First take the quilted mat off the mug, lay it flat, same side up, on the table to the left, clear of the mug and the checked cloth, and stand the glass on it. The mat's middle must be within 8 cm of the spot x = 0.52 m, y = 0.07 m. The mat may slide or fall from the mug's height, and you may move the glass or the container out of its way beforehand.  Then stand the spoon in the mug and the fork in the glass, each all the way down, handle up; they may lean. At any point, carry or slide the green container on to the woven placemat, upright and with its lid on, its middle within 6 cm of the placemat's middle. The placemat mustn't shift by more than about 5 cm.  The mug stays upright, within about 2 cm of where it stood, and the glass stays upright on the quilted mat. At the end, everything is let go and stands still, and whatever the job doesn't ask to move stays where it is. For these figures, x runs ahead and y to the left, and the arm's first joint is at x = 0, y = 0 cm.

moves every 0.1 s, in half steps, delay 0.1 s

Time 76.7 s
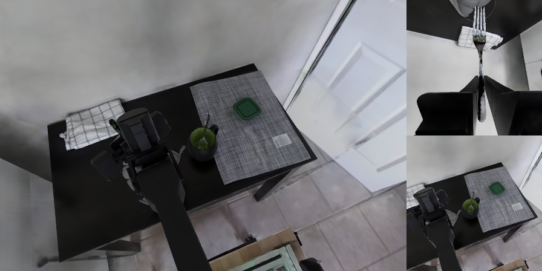C562 R445631321441554560429501429006

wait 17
R498514503
R496544509
R494586515
R494614511
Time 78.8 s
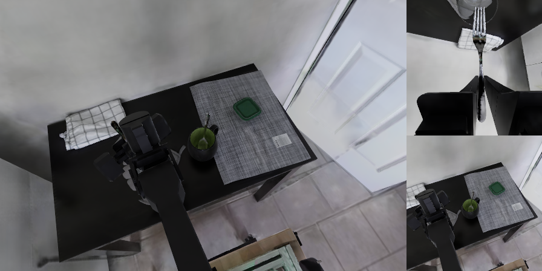C562 R444637322441554560429501429006

R500616503
R504598495
R504564495
R501528496
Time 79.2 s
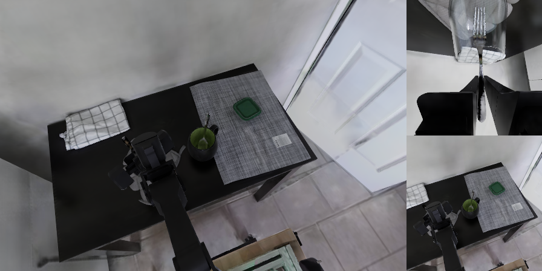C562 R444657322441555560429501429006

R500504500
R500500500
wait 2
R500500500500500500524
R500500500500500500524
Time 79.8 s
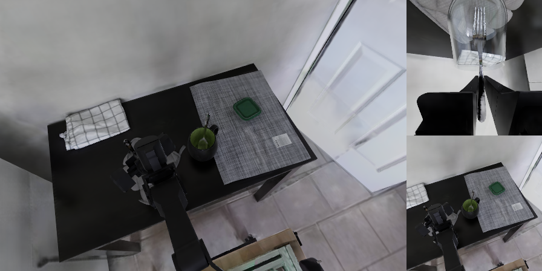C562 R444659321441554560429501429007

R500500500500500500521
hold
hold
hold
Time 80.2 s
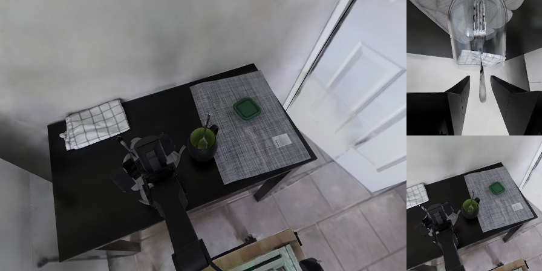C562 R444659321441554560429501429031

hold
R506490495500500500510
R510482490500500500510
R513478490500500500518
R512478487500498500510
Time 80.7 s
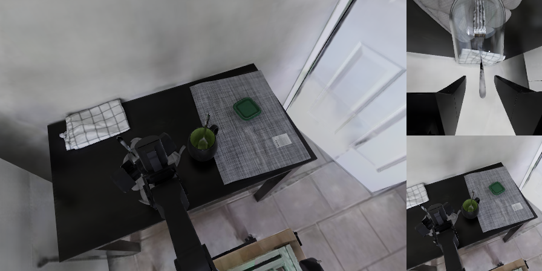C562 R446657320441554560429501430044

R514476485500500500518
R514478485500500500510
R512480487500500500519
R514478488500500500510
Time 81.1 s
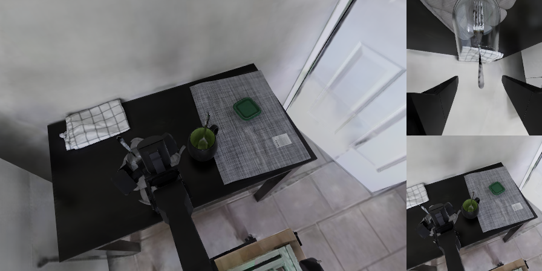C562 R448652318441554560429501429068

R511480488498500499515
R508482489498500499507
R505488494500500500505
R503494500
